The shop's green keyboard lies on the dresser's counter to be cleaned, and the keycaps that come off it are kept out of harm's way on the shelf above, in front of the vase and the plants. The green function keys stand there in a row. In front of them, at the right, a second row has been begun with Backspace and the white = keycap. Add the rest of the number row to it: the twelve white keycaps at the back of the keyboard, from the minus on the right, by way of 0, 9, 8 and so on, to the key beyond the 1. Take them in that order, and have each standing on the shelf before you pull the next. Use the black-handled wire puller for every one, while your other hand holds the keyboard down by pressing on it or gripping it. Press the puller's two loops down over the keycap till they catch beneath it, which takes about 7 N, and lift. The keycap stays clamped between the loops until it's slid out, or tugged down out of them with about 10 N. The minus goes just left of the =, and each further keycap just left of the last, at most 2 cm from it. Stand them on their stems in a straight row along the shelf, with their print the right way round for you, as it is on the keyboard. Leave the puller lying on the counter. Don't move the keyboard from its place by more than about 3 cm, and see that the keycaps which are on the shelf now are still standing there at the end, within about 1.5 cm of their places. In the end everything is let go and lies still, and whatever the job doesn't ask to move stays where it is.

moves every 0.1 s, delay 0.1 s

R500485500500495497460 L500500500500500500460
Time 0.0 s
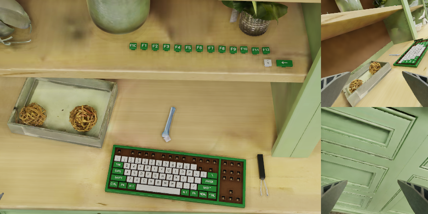C558 R566842324506543590596474506087e579747207 L408758357573505568560542432086e377708246

R500470501500490493460 L500500500500500500460
R502467501500489493464 L500500500500500500460
R501467501500489493483 L500500500500500500468
R501465502500488492494 L500500500500500500481
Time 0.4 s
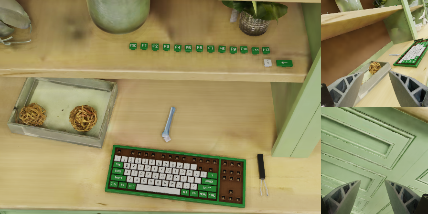C558 R566831324498544590592466518040e587740205 L408758357573505568560542432035e377709246

R500468502500490493500 L500500500500500500493e502510494
R500468503500490493500 Le502512492
R500465503500488492500
R501469504500490492500
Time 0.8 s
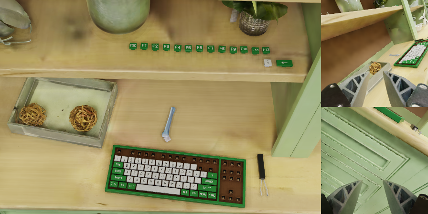C558 R566818325489545589584457532037e597729206 L408758357573505568560542432022e377711244

R500470504500490492500
R500466504500488491500 Le503514492
R501472504500490492500 Le504517490
R500473505500490492500
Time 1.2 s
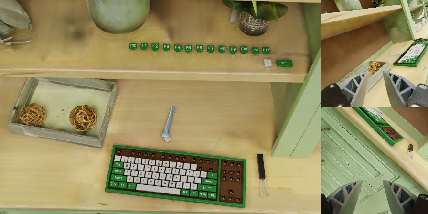C558 R567806327482546587573447544037e606717209 L408758357573506568560542432022e378713243

R501468506501487490500
R501475506501491492500
R502477505501491491500e494492488 L506502501498497500500e503509488
R501472507501488488500e491494483 L514504502496495499500e503506482
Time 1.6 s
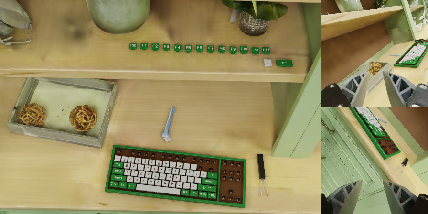C558 R567796329475549583558439554037e609707210 L408758358573506568561542432022e378714242

R506467513502488487500 L525504503495492497500
R504470513502487486500 L531507504493489497500
R503482508501492491500e493506491 L523505499496494498500
R502486507501493492500e491514490 L522503500496493498500
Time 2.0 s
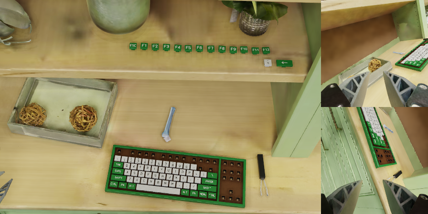C558 R568785332470554579536430562037e608704207 L418761359564510576570534437022e379714234

R502483511502492490500 L526506506493488498500
R501485511503493492500 L525502501496493498500
R501489510502492491500e499511502 L524501501496493498500
R502492510500490488500e499515504 L527506505493488498500
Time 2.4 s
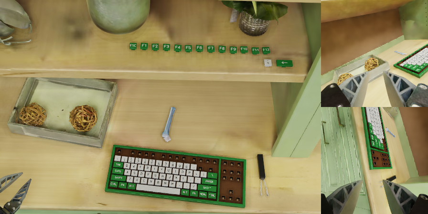C558 R569781335468557576520426564037e607707206 L427764361554514583578527444022e380716229

R505490512502494491500 L526502501495493498500
R504491513501494491500 L526502502495493498500
R504494514498491488500 L527505507494488498500
R504493513500493490500e506507514 L527500503496493498500
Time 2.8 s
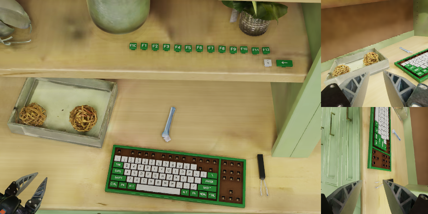C558 R570779338468562572502425566037e608710209 L437767363541522588587519455022e381718229

R505493514499494490500e507507517 L527500504496493498500
R504494516497492488500 L528504507494489498500
R503492515499493491500 L527499504496493497500
R504494516498493491500 L527497506497493496500
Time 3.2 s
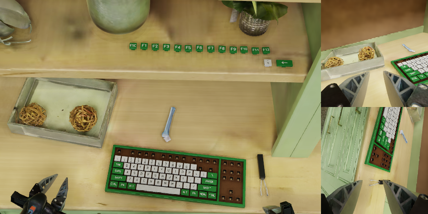C558 R571777344471569567483428567037e613710219 L448771363531529591593513464022e383724234

R505496517496491488500 L529502508494489497500
R504493516498493490500 L527497506497492497500
R504495516497493491500 L529494507498492496500
R505497518495491489500 L529502508494489497500
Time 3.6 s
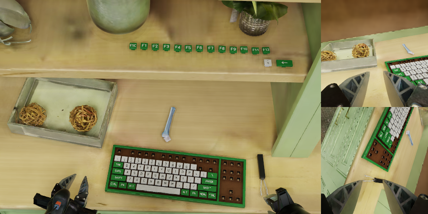C558 R573775349474576560466435568037e617705230 L458773365520536591597508476022e392740237

R504494516498493491500 L528497507496492496500
R504495516497493491500 L527496508497491496500
R505497519495490488500 L529502508494488497500
R503495516498492492500 L524499506496493496500
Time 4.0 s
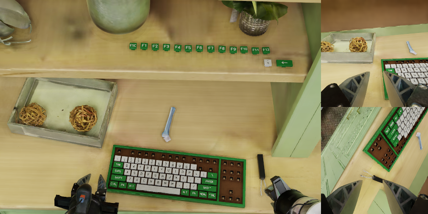C558 R575775355479583552449445567037e619699243 L468776367507543590599504490022e407755243

R503497515497492492500 L516497506499496497500
R504499518495489489500 L510502505497494499500
R503497522496486487500 L509500504498496498500
R504497522496486488500 L503497504
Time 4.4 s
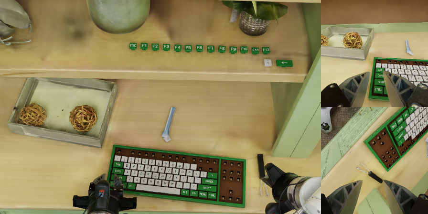C558 R575774362484588545433457560037e618691257 L476776367503547588600500497022e420763247

R503500520497486488500 L496498503e497499505
R503503519497485489500 L496498503e496498505
R501507517497484490500 L495497503
R502510518497485489500 L496498502
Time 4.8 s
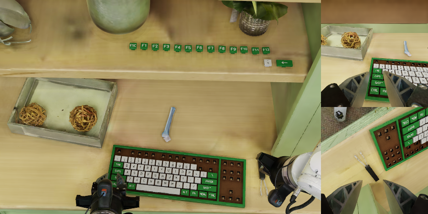C558 R576774370489592537415472544037e613684271 L477776368503547588600499497022e421763249

R502515516496485490500 L498499501
R502516515496484490500
R503518513496486491500
R501517511497488493500e482494524
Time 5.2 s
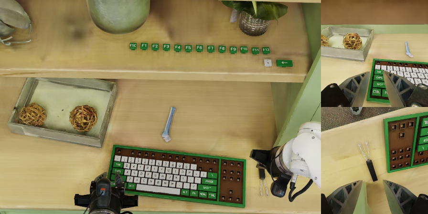C558 R576779377495595531404487524037e607681282 L476776368502547588600500498022e421763249

R502515509498490494500e484494519
R503511506498492495500 Le495498505
R502509505498494496500 Le495498506
R501508503499495497500
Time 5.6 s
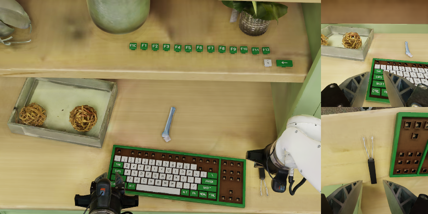C558 R577784380498596528401495511037e601679290 L476776368502547588600499498022e420763249

R501507503499496498500
R501507503499496498500e490494509
R501507503499496497500e488493510
R503505503499496496500
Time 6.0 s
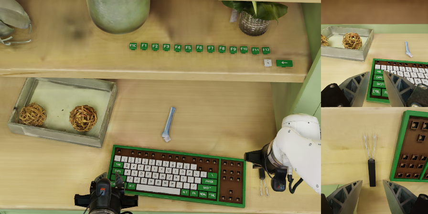C558 R576787381499596527400498504037e598679293 L476776368502547588600500498022e420762250

R502503503499497498500
R501502501
hold
hold
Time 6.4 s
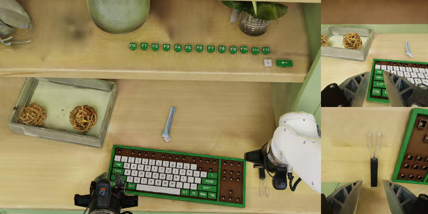C558 R577788382500597526400500501037e596678295 L476776368502547588600500498022e420762250

hold
R500503500
R499506501
R499506501
R500506501
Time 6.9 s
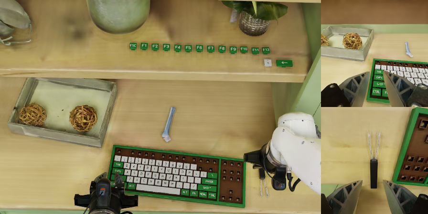C558 R577789382500597525400500501037e596679295 L476776368502547588600500498022e420762250

R500506502e493495505
R499505502e492494506
R502504502
R501505502501501500500
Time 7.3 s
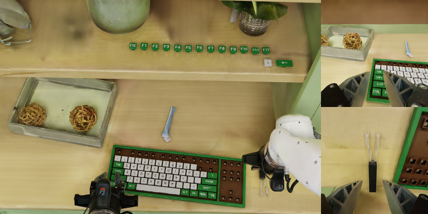C558 R576792383500597525400500501037e594678297 L476776368502547588600500498022e420762250

R500505501
R500505500e494497504
R500506501e492497506
R502503502
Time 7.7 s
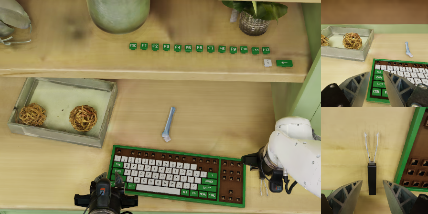C558 R576794383500597526400500501037e593678298 L476776368502547588600500498022e420762250

R501503501
R499505501
R500506500
R500505500
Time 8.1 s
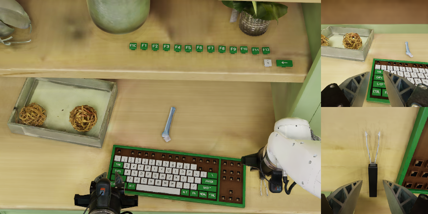C558 R576796384500597526400500501037e591678299 L476776368502547588600500498022e420762250

R500505501e493498504
R500505501e492497505
R502504501
R502504501
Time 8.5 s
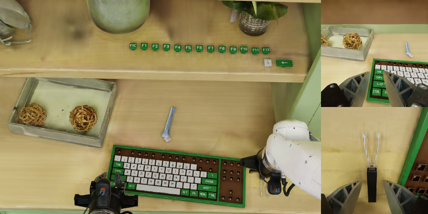C558 R576798384500597526400500501037e589678301 L476776368502547588600500498022e420762250

R500504500
R500505500
R500503501
Re496498502
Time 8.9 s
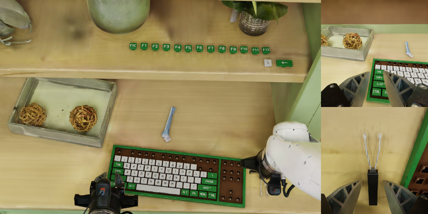C558 R576799384500597526400500501037e589679301 L476776368502547588600500498022e420762250

Re496497502
R500500500
hold
hold
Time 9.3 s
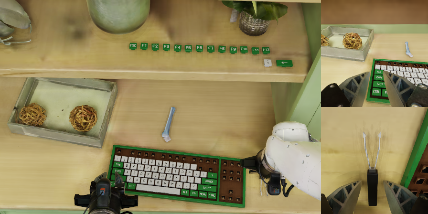C558 R576800384500597526400500501037e588678302 L476776368502547588600500498022e420762250

hold
R500498500500500500463
R500496500500500500463
R500496500500500500479
R500498500500500500487
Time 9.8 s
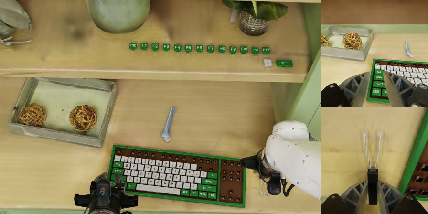C558 R576799384500596526400500501014e588678301 L476776368502547588600500498022e420762250

R500493498500497500487
R500486496500493500487
R501486494500489501490
R501490493500485501490
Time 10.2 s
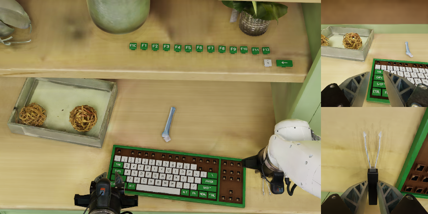C558 R576796383499596526400500493014e589676300 L476776368502547588600500498022e420762250

R503495491500484500490e505492493
R502496491500483500490
R503496490500483500490
R503495491500483501490
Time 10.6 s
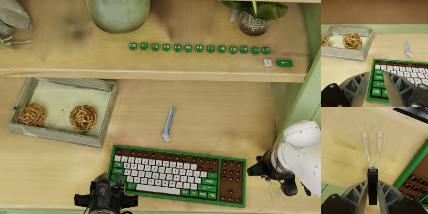C558 R577793380492596525405500469014e591673297 L476776368502547588600500498022e420762250

R503496491500483500490
R504496492500483500490
R504496492500483500490
R505497493500483500490
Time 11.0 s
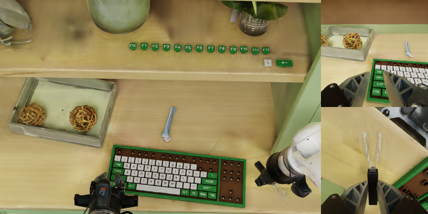C558 R577792376485597522417500444014e593672295 L476776368502547588600500498022e420762250

R504498492500483500490
R505499492500483500490
R504500492500482500490
R504501493500482500490
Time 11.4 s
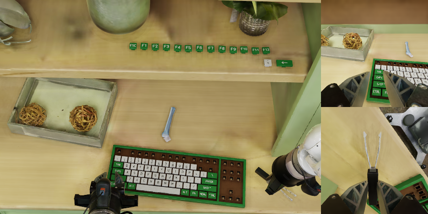C558 R578792372480596517434500424014e593671295 L476776368502547588600500498022e420762250

R503503491500483500490
R504504491500483499490
R504504491500483499490
R503504492500482500490
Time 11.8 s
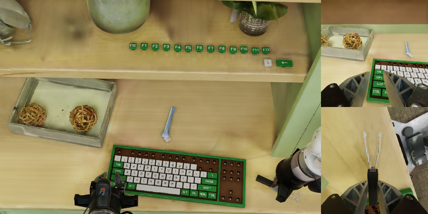C558 R579793368476596512457500410014e592672296 L476776368502547588600500498022e420762250

R504504491499482500490
R504505491499483499490
R504505492500484499490
R503505493500485500490
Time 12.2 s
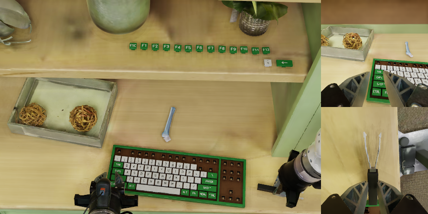C558 R580794365474596505482500402014e591675298 L476776368502547588600500498022e420762250

R502504496500491500490
R501505498500496500490
R500505499500497500490
R500506499500496499490
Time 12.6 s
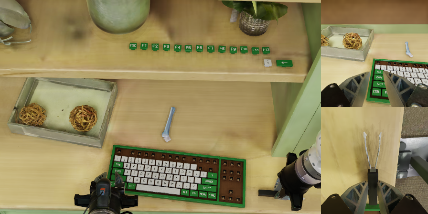C558 R581796363473596502494500400014e590676299 L476776368502547588600500498022e420762250

R500506500500496500490
R499505500
R500503499
hold
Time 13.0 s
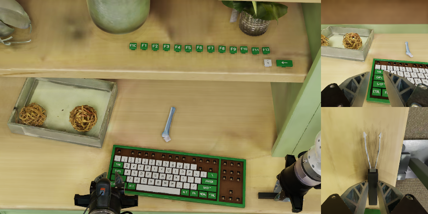C558 R581798362473596501497500400014e590678300 L476776368502547588600500498022e420762250

Re496499503
Re496499503
hold
hold
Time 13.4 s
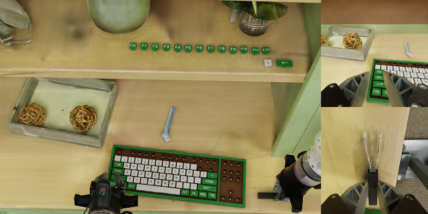C558 R581799362473596501498500400014e589678301 L476776368502547588600500498022e420762250

hold
hold
R500500500500499500525
R500500500500499500525
R500500501500500499519
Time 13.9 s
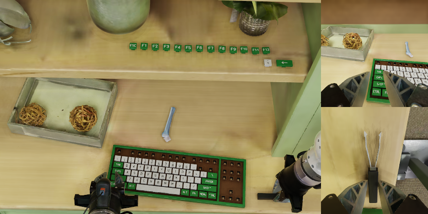C558 R581798362473596500498500400027e589678301 L476776368502547588600500498022e420762250

hold
hold
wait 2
R500498499500500497500
R500496500500500494500
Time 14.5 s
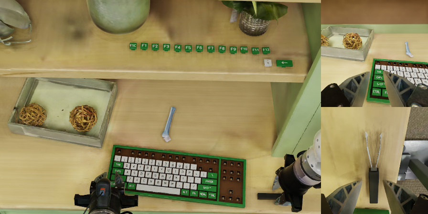C558 R581798363475597501498500400038e588677301 L476776368502547588600500498022e420762250

R499496500500500490500
R500497500500500486500
R499498499499499484500
R498498499499499483500
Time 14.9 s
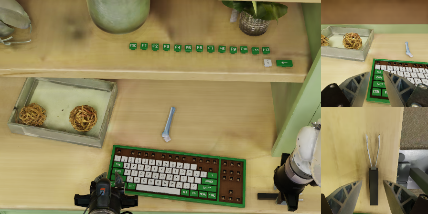C558 R582798363491600500497500400038e583671303 L476776368502547588600500498022e420762250

R498500499499499483500
R498500499499499483500
R499500499500499482500
R498500499500499482500
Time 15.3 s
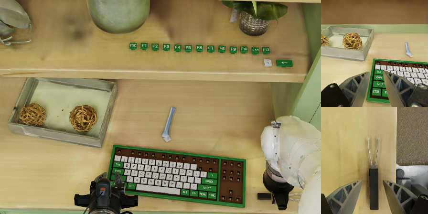C558 R582797363517599499497500400038e571668307 L476776368502547588600500498022e420762250

R498500498499500483500
R498501498499500483500
R497502498499499483500
R497502500499499483500
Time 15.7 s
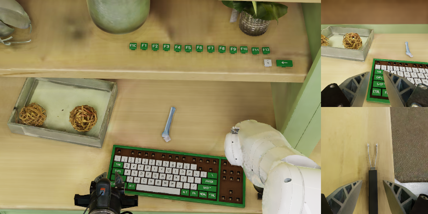C558 R582797362542591499497500400038e557669311 L476776368502547588600500498022e420762250

R497502500499500483500
R498501500499500484500
R499501500500500486500
R500501500500499488500
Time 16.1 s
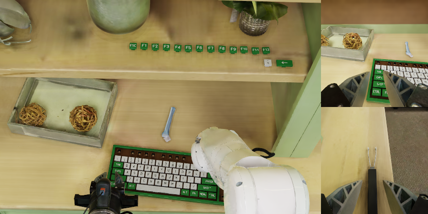C558 R581797362562578498497500400038e544676314 L476776368502547588600500498022e420762250

R500501500500499494500
hold
Re495501500
Re495501500
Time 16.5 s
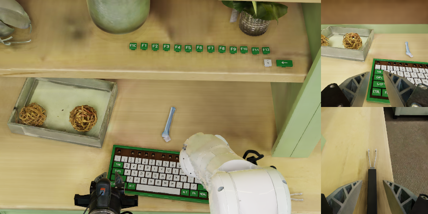C558 R581797362568574498497500400038e539679314 L476776368502547588600500498022e420762250

hold
hold
hold
hold
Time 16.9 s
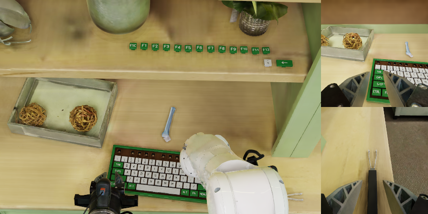C558 R582797362568573498498500400038e538679314 L476776368502547588600500498022e420762250

R500502500
R500504500500499500500
R500505499
R499506498
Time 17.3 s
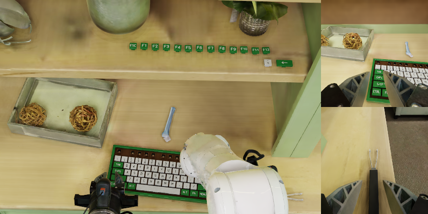C558 R582797363568573499498501400038e538680314 L476776368502547588600500498022e420762250

R499506498
R500506499
R500506500
R500506499
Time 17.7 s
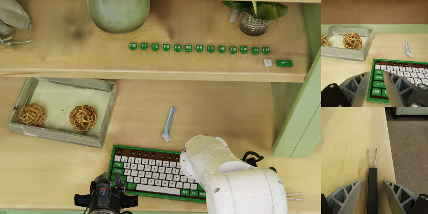C558 R582799362568573499498500400038e538681315 L476776368502547588600500498022e420762250

R500507499
R500500500
R500500500500500500500
hold
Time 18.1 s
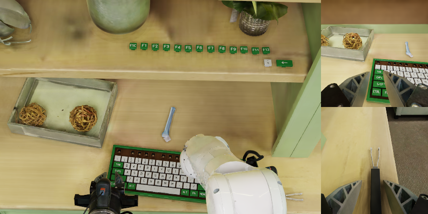C558 R582799363568573500498501400038e538682315 L476776368502547588600500498022e420762250

hold
R499501498
R499501498
hold
